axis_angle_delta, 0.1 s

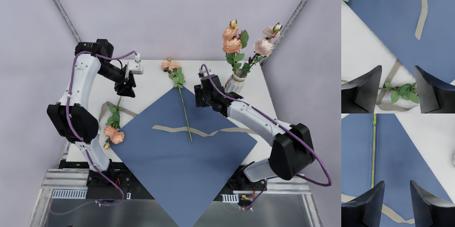R 359 -117 142, 71 18 -68, 22 -97 -2, 41. L 341 194 235, 3 -71 -70, -100 -7 2, 51. Camera -114 15 842, 49 2 -87, 3 -100 -1

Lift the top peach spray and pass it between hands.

right position: -0.7 1.7 -1.7; rotation: -0.41 0.81 -0.42 6.4; gripper: 4.0
left position: 0.0 0.0 0.0; rotation: 0.61 -0.66 -0.44 0.1; gripper: 5.0
